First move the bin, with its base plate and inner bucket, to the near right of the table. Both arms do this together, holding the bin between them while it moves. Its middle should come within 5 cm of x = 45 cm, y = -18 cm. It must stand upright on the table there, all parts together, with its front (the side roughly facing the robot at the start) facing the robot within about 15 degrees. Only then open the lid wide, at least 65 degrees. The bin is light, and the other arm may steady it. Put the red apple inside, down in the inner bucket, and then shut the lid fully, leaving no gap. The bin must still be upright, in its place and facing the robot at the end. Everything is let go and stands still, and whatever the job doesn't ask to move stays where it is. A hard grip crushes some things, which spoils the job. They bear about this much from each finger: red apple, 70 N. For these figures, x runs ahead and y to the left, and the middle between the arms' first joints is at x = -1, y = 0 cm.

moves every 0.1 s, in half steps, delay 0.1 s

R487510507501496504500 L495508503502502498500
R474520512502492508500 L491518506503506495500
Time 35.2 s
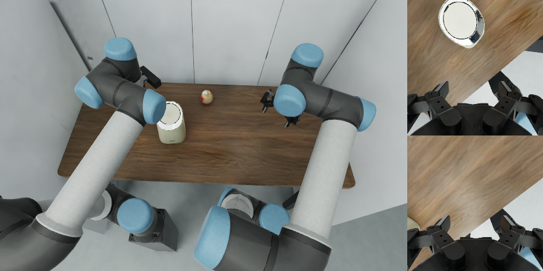C560 R564676370499600501573501432085 L441677375499600498569499428085

R444542526506482517500 L480536511506512489500
R418562538508474525500 L473554516507518484500
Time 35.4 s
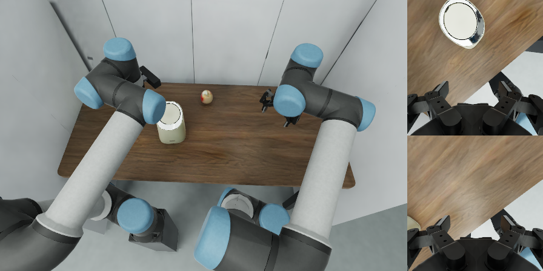C560 R563677371498600501574502433085 L441677375500600498569499427085

R385586554512464534500 L462578525511524477500
R361604565513458540500 L455598530514530470500
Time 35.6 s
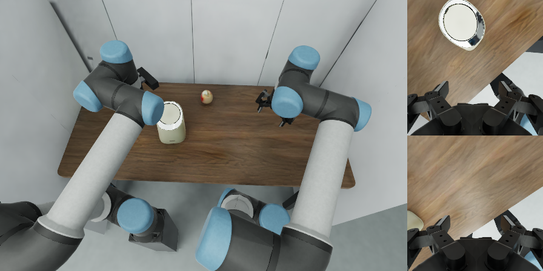C560 R557681374492600503578508438085 L439681377504600500565498424085

R344616573514452546500 L453618539517536466500
R334624575517448548500 L455632545518540461500
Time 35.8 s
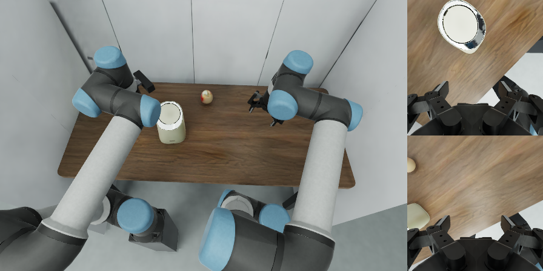C560 R549687378483598505582517446085 L437687379511599503560496420085

R328626576517448550500 L461642554520544459500
R326628577517446551500 L468648558522546458500
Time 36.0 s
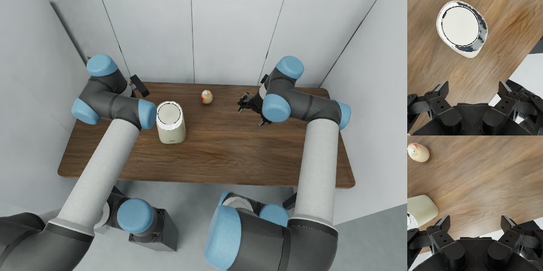C560 R539694383472596506585527456085 L434695382519598505553494415085

R324630575517446551500 L479652562522546458500
R324630575515446552500 L487652564523546456500
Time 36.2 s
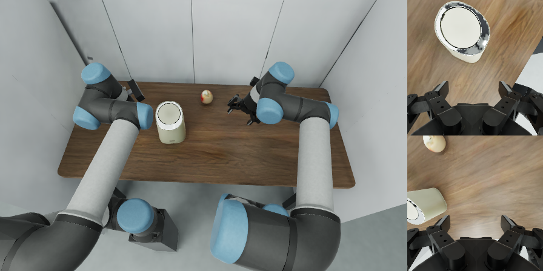C560 R529702388462592506586538467085 L432703386528596508543494410085

R324630575515446552500 L500646564522544458500
R326628573515446552500 L507638562520542459500
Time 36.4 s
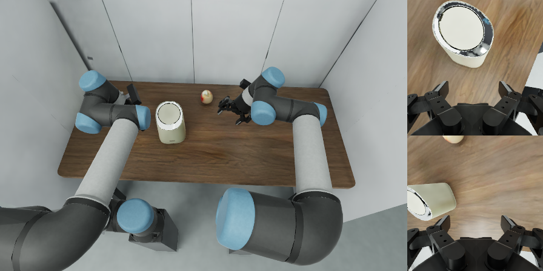C560 R518709393451587504585548478085 L432712390538592509534495406085

R339620568515450548500 L514622554517536466500
R352610561514454544500 L517606548516532468500
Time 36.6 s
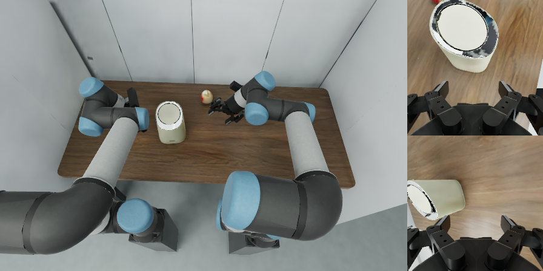C560 R511715397444583502582555486085 L432718393544589509527496404085

R379590547512464534500 L516584537511526475500
R404572537508472529500 L514566528508520482500
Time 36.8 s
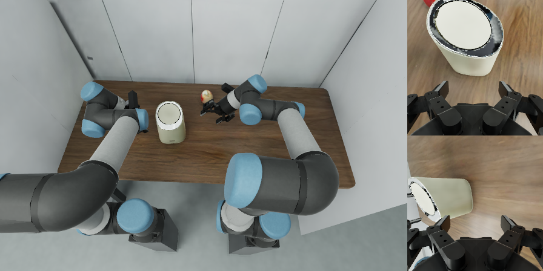C560 R501721401437577499577563496085 L434724397551586509520498402085

R435548522506480519500 L510546516506512489500
R460530513503488512500 L506530507503508493500
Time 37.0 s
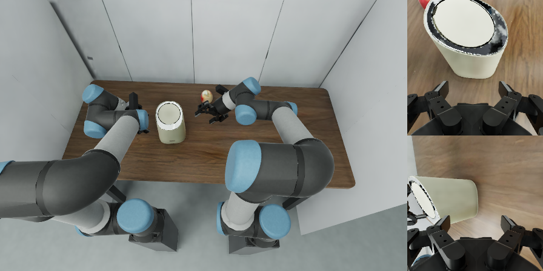C560 R495726404432573496573568502085 L435728399555583508516500401085

R479518507501494506500 L502518502
R488510503 L502512498
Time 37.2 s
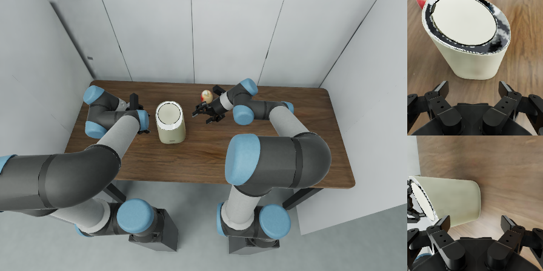C560 R492728405430571495571570505085 L435730400556582508514501401085

R494506499 L499508496
R496504499 L499506496
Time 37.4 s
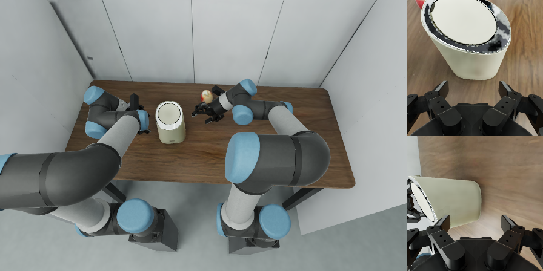C560 R492728405430571495571570506085 L435731400557582508513501401085

L499506496
L499504496
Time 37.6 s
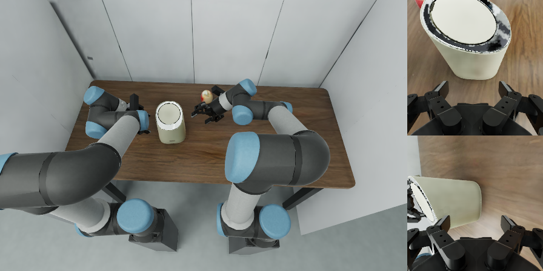C560 R491729405430571494571571506085 L435731400557582508513500401085

hold
hold
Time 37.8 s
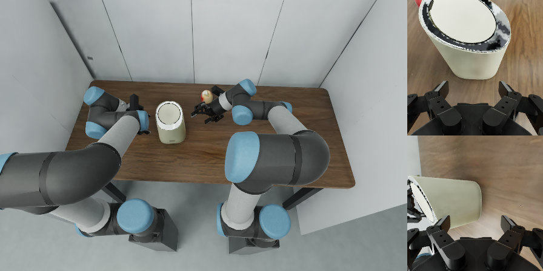C560 R491729405430571494571571506085 L435731400557582507513500401085

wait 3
R481520498 L517516502
R461538498 L534532505
R448544497 L544540507
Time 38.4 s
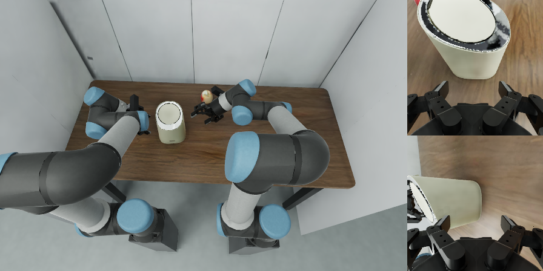C560 R490730405430571494571571506085 L436732400557582507513500401085

R442544496 L549544508
R446536495 L542538505
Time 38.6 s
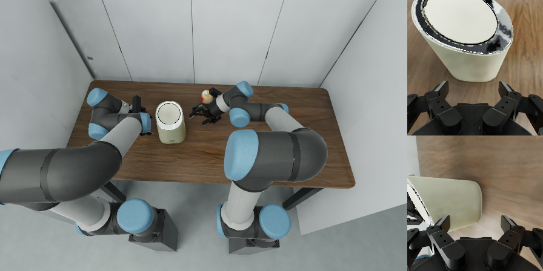C560 R488732405430571494571571506085 L438734400557582507513500401085

R452528496 L534532505
R469520497 L525522503
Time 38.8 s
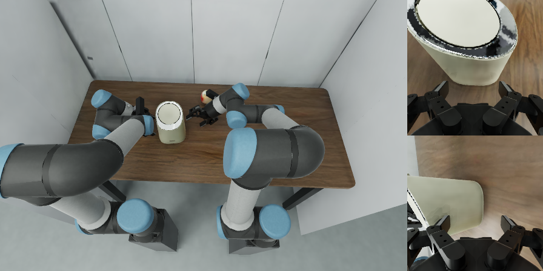C560 R484735404430571494571570506085 L441737400557582507513500401085

R481514498 L519516502
R503508497 L525510503500502500500
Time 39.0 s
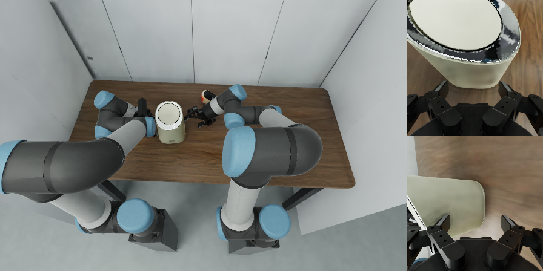C560 R482736404430571494571570506085 L442738400557582507513500401085

R522506497500502500500 L533508503500504500500
R553504497500504500500 L559506506500506500500
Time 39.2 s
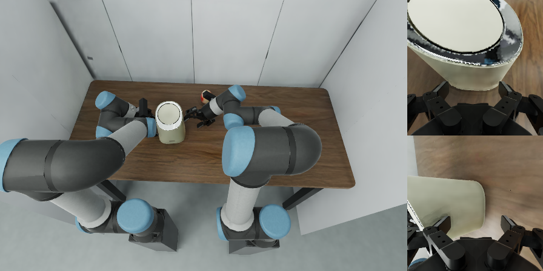C560 R482736404430571494571571506085 L444739401557582507513500401085

R577502495500508500500 L579504507500508500500
R609500495500510500500 L610504509500512500500
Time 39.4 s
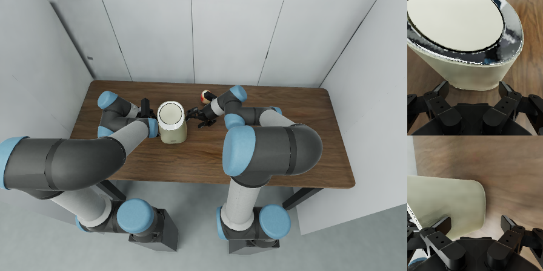C560 R485737404430571495571571505085 L447739401557582507512500401085

R634500493500512500500 L633504510500514500500
R656500491502514500500 L656504511500516500500
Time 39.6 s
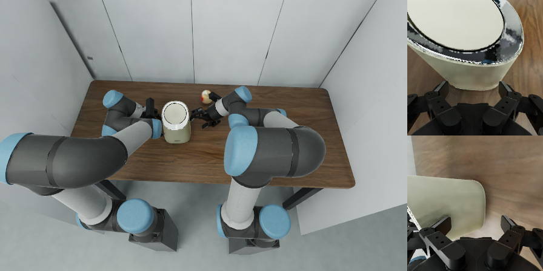C560 R492737404429571496571571503085 L454739401557582505509500400085

R670500490502516500500 L670506510500518500500
R679500487502518500500 L681504512500518500500
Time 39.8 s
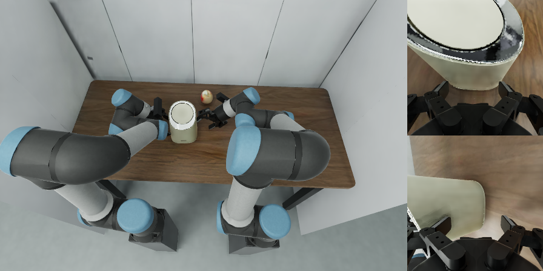C560 R501737403429571498571571501085 L463740402557582503506500400085

R685500486502518500500 L687504512500518500500
R687500486500518500500 L691502513500518500500
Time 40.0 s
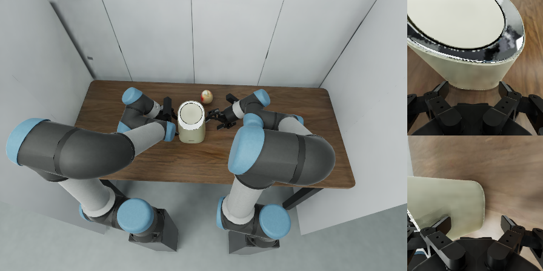C560 R509737403429571501571571499085 L471740402557582501503499400085

R687500486500518500500 L691502513502518500500
R688500488500518500500 L694502515502518500500
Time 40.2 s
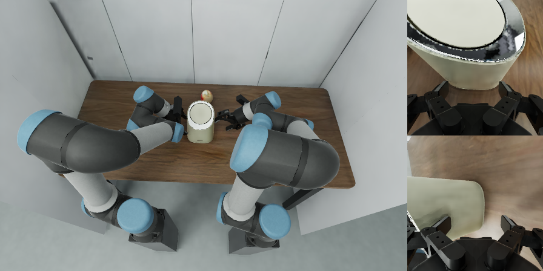C560 R523738402430571504571571495085 L485740403557582498498499400085

R688500488500518500500 L694502515502520500500
R681500487502516500500 L689502514502518500500
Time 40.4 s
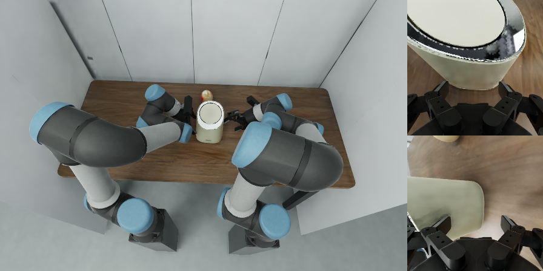C560 R535738401430571506570571492085 L496741404557582496495499400085

R677500488502516500500 L685502513502518500500
R661498489502514500500 L669500512500516500500
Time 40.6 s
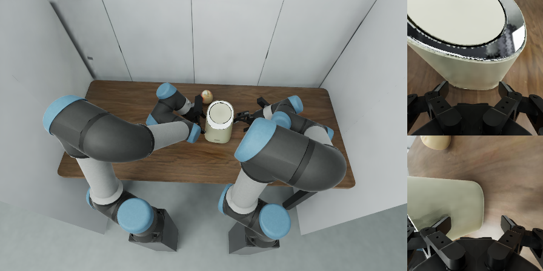C560 R545738400430571509570571490085 L507741405557582494491500400085

R647498490502514500500 L654500511500514500500
R619498492502512500500 L625500510500512500500
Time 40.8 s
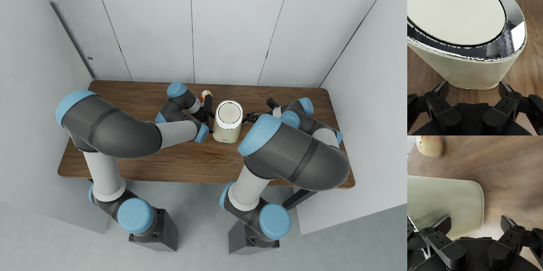C560 R555738400430571511570571488085 L517741406557582492488500401085

R595498494500508500500 L600500507500510500500
R567498496 L571500505502506500500
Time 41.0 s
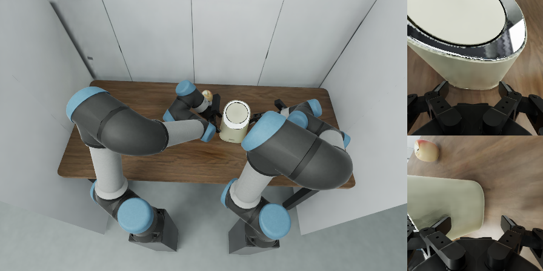C560 R560738399430571513569571487085 L522741406556582491486499401085

R545500498 L548498504
R527500500 L529498504
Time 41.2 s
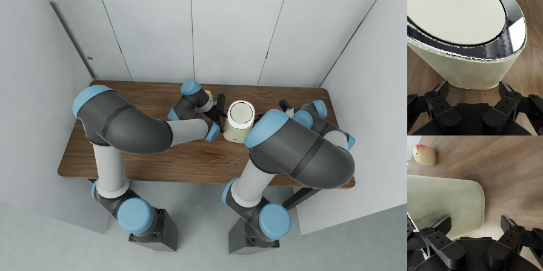C560 R565738399430571514569571486085 L527741406556582490484499401085

R516500500 L519498502
R510498500 L513498501
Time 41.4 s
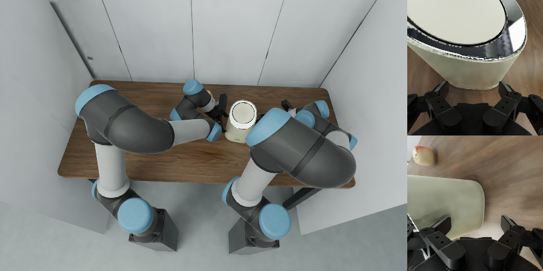C560 R566738399430571514569571486085 L529742406556582491484500401085

R506498501 L509498502
R504498501 L507498503
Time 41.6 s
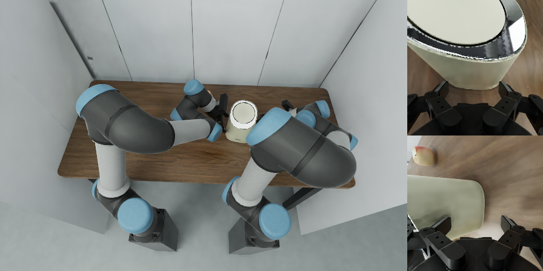C560 R567738399430571514569571486085 L529742406556582491484500401085

L505498503
hold
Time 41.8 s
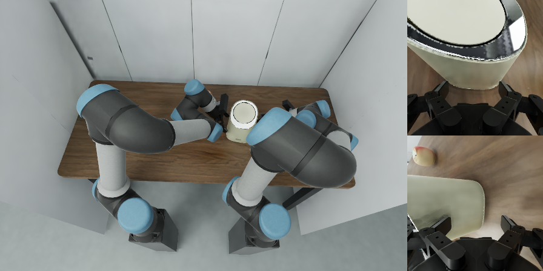C560 R567738399431571514569571486085 L530741406556582491484500401085

hold
hold
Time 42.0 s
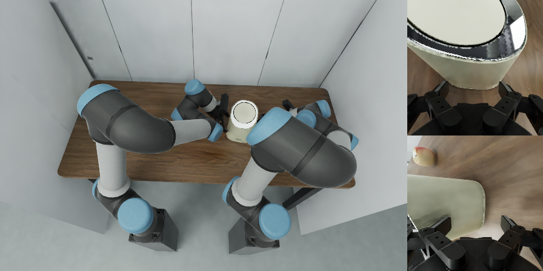C560 R567738399431571514569571486085 L530741407556582491484500401085

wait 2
R515500495
R531500491
R538492486502502498500 L482496504
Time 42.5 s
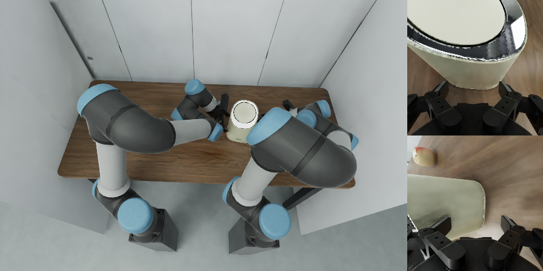C560 R568738399431571514569571486085 L530741407556582491484500401085

R541482483 L467494507
R516456478505502493500 L452486531504512507500
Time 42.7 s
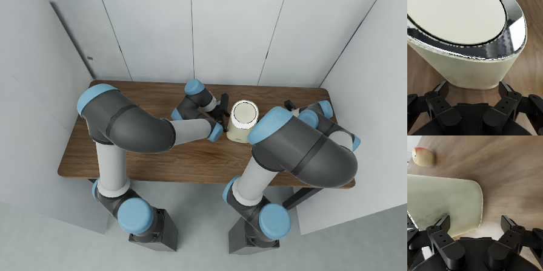C560 R571738398431571514569571486085 L529741407556582491484500401085

R492432473508502488500 L440480552507522515500
R460394466512504481500 L431470589517540529500
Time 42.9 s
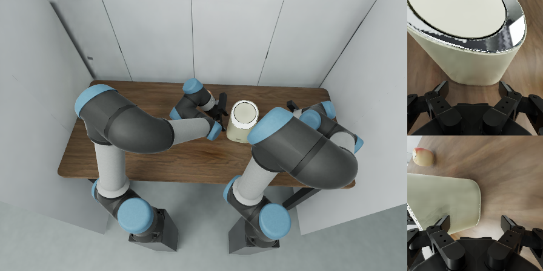C560 R572736397431571515570570486085 L527741408556583491482501402085

R434366459515506476500 L426458619523556540500
R406350461519506473500 L421450642529568549500
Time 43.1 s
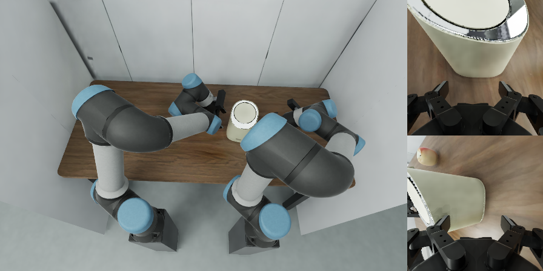C560 R569728395435574517573567487085 L522739415549587489473503404085

R386342464518506471500 L416446658533576556500
R360364488520506469500 L415444662533580558500
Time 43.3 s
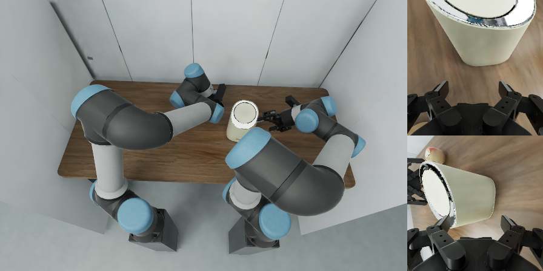C560 R564719393440577521577563489085 L518736424538592489459506409085

R342388508520506469500 L413444664534580560500
R341430533518506471500 L422448648530572555500
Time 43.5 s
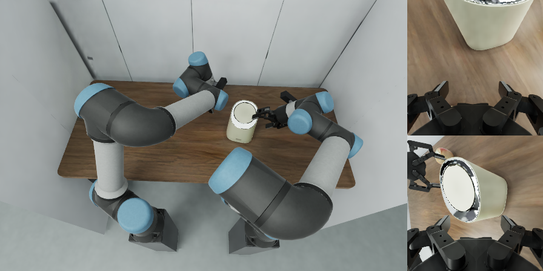C560 R558713392444579524580560490085 L514733431528596490447507415085

R345464550519506473500 L429454634527564549500
R374488550516504480500 L446466602520550537492
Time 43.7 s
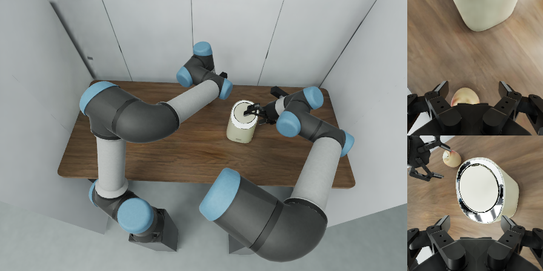C560 R546707394450582528584554491085 L509729443512599495431505428085

R398502547513504485500 L461476574514536528492
R432506533508502490500 L473486545508522517492
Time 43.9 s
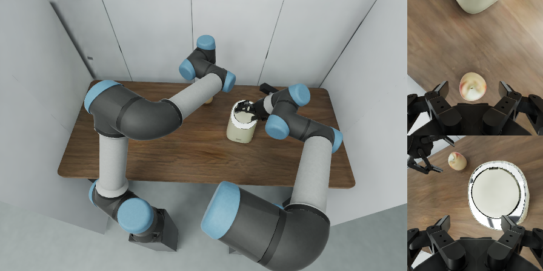C560 R540707397453583531586551492085 L506727448506600498425503433085

R457506520505502495500 L483494526505512511490
R478504511 L490498512501506506500
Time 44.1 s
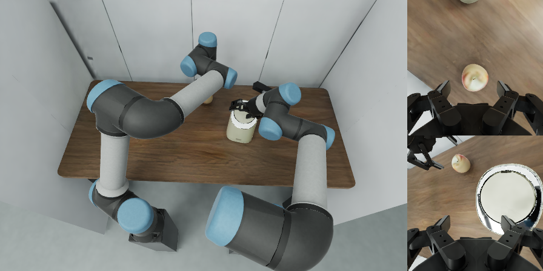C560 R535707400456584533587549493085 L505726451502600500421501438077

R489502505 L493502506
R494502501 L496502501
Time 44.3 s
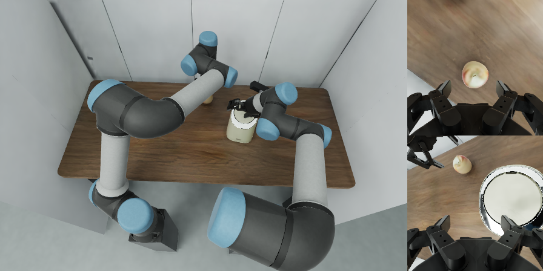C560 R534707400456584533587548493085 L504726452501600500421501439076

R496502501 L496504501
L496502501
